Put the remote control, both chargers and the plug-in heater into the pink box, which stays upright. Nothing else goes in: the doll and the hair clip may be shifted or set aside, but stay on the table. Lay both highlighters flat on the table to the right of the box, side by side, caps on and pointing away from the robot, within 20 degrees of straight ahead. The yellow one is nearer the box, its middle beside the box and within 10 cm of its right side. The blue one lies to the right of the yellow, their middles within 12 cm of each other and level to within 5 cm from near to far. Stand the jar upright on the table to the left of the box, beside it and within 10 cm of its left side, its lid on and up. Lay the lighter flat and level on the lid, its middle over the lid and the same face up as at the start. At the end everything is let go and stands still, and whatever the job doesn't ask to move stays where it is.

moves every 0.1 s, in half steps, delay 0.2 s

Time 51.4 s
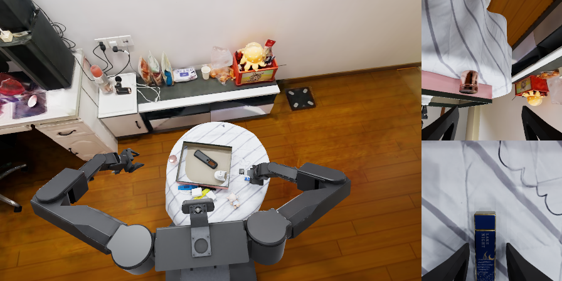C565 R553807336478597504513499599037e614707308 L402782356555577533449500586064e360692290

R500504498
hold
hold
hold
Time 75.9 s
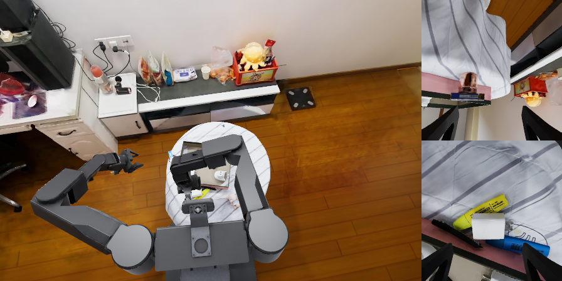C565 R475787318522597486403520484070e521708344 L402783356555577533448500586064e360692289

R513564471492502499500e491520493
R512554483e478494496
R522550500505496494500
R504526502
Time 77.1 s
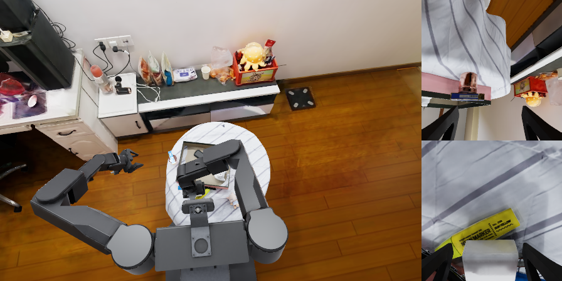C565 R479803313522596482403519484070e520714342 L402783356555577533448500586064e360692289

hold
hold
R500500500500500500460
R500500500500500500460
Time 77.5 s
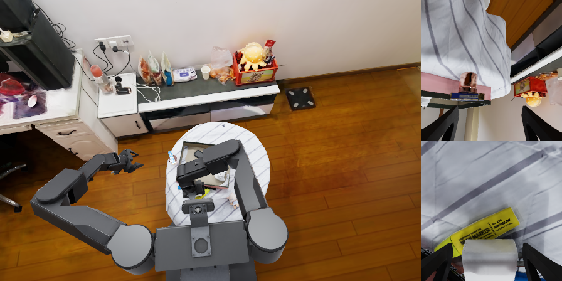C565 R479803313522596482403519484070e520714342 L402783356555577533448500586064e360692289

R500500500500500500460
R500500500500500500460
R500500500500500500460
R500500500500500500460
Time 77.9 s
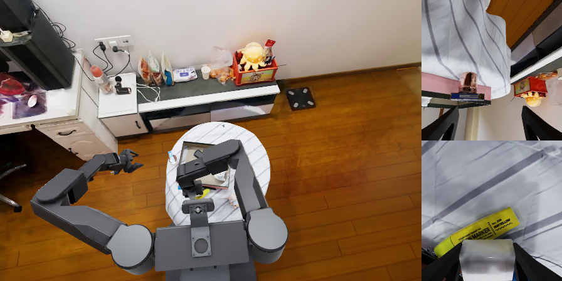C565 R479803313522596482403519484050e520714342 L402783356555577533448500586064e360692289

R501474492
R501450484
R493422487e497426516
R497404490e486390517
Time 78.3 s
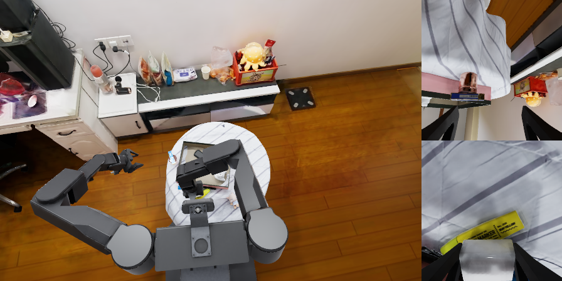C565 R479799311524596482404521484050e520709343 L402783356555577533448500586064e360692289

R509412509508494499490
R503432494502494502490
R503470484498494502490
R503490486e496486500
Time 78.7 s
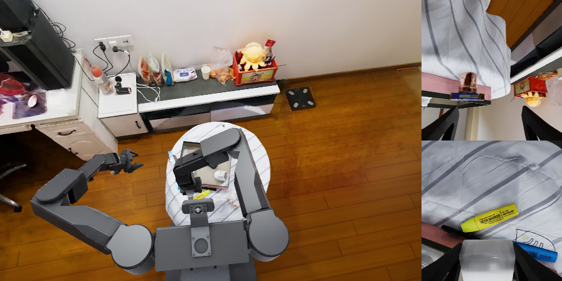C565 R478782312522596483403520486050e519695345 L402783356555577533448500586064e360692289

R501498490e496494500
R504498496
R502498496
R503500494
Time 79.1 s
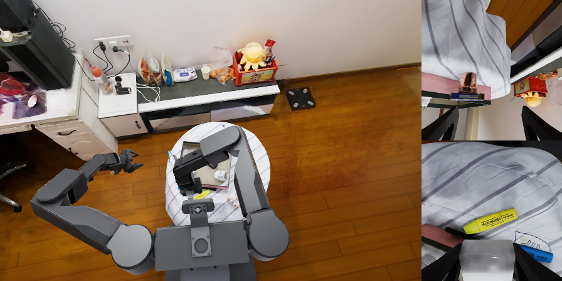C565 R479781310522596482403519485050e518692345 L402783356555577533448500586064e360692289

R500500496
hold
hold
hold
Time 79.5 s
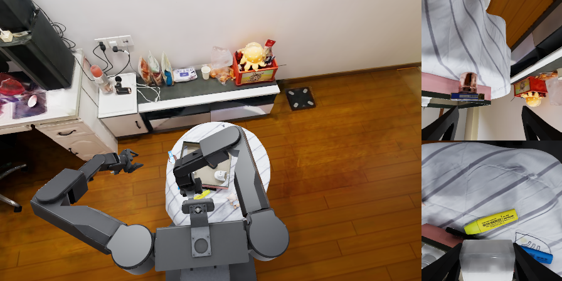C565 R479781310522596482403519484050e518691345 L402783356555577533448500586064e360692289

R506502523508516501490
R512504547516532503490
R527504577522544502490
R534504593526552504490
R532504593526552504490e581504513
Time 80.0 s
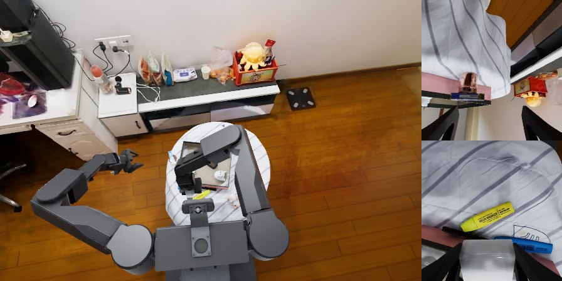C565 R479782315515598487401516502050e522689346 L402783356555577533448500586064e360692289

R530504587524552504490e583520511
R521508586521556510490
R523512578519554508490
R520532566518544506490
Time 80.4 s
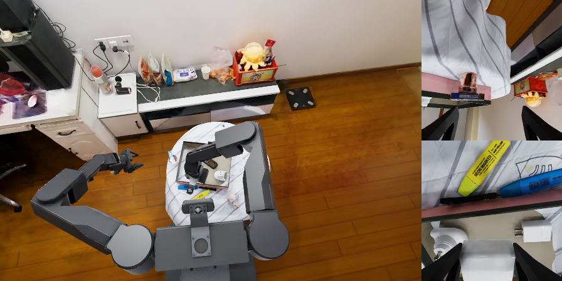C565 R484782334509600503408507539050e535688348 L402783356555577533448500586064e360692289

R521554556514536503490e546568498
R516574527504520500490e531588495
R508576505496512504490
R503560508
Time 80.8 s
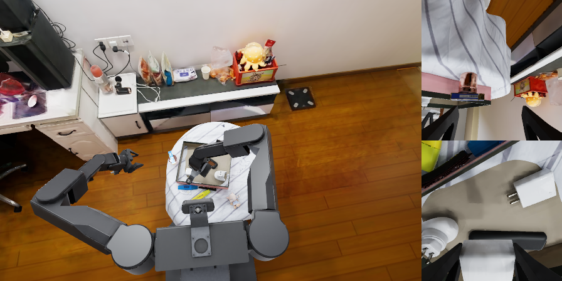C565 R486791343507599511419499558050e541695348 L402783356555577533448500586064e360692289

R501550510
R505544510
R502540502e501544492
R500526496e503536492
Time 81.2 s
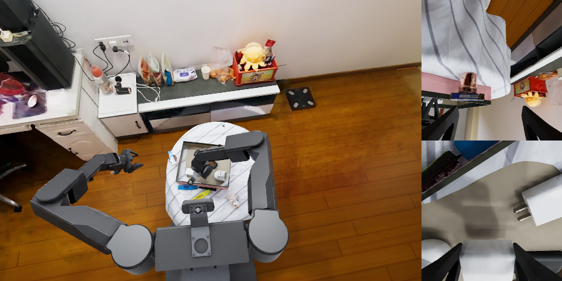C565 R487800345506599511420498560050e543705347 L402783356555577533448500586064e360692289

R496512500
R499500508
R501500510
R501500510
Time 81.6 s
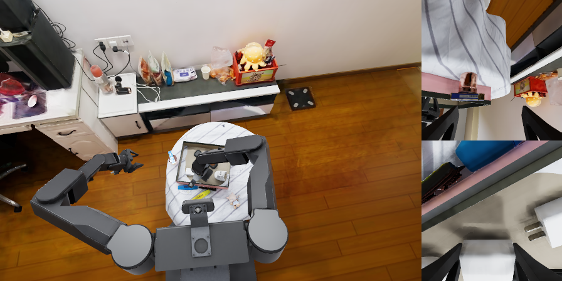C565 R487804343507599510420500560050e543710346 L402783356555577533448500586064e360692289

R501500510
R501500508500502500520
R502500502500502500520
R500500502500500500518
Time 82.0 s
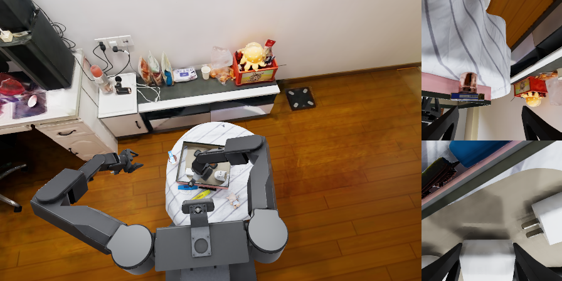C565 R487804344507599510420500560051e543710346 L402783356555577533448500586064e360692289

hold
hold
hold
hold
